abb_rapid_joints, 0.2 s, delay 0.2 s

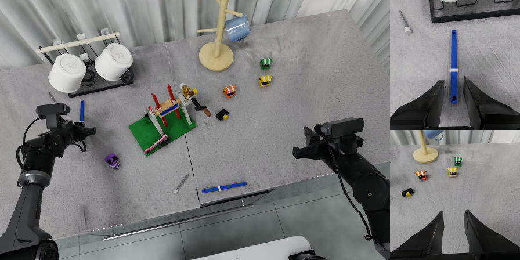R joints -19 62 -50 29 29 -32, 327 -338 178, 82 1 -57, 0 -100 -1, 27. L joints -1 116 -90 -9 29 9, 533 306 40, 61 -2 -79, -6 -100 -2, 24. Camera 141 -2 759, 39 -7 -92, -20 -98 -1
T_ROB_R: MoveAbsJ [-18.8,62.4,-49.7,28.5,29.2,-31.5], vmax, fine, tool0;
T_ROB_R: g_MoveTo 27.0;
T_ROB_L: MoveAbsJ [-0.8,115.6,-89.7,-8.6,28.9,8.7], vmax, fine, tool0;
T_ROB_L: g_MoveTo 24.3;

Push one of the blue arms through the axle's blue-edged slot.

T_ROB_R: g_MoveTo 27.2;
T_ROB_L: MoveAbsJ [-0.9,118.2,-90.3,-8.8,27.3,8.6], vmax, fine, tool0;
T_ROB_L: g_MoveTo 25.3;
